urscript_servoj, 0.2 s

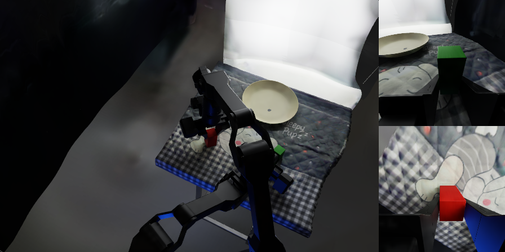R joints 1 128 107 -71 0 0, 425 -244 55, -3 0 -100, 2 -100 0, 28. L joints -67 164 129 17 -6 -2, 303 -422 26, 46 -83 -31, -88 -48 0, 23. Camera -123 -13 959, 55 -16 -82, -28 -96 0
servoj([0.0154, 2.2362, 1.8687, -1.2330, -0.0054, -0.0080]) # right
rq_move(173) # right
servoj([-1.1677, 2.8686, 2.2580, 0.2984, -0.0969, -0.0305]) # left
rq_move(186) # left

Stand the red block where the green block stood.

servoj([0.0157, 2.2370, 1.8541, -1.2159, -0.0047, -0.0058]) # right
rq_move(205) # right
servoj([-1.1681, 2.8790, 2.2574, 0.3133, -0.0987, -0.0329]) # left
rq_move(217) # left
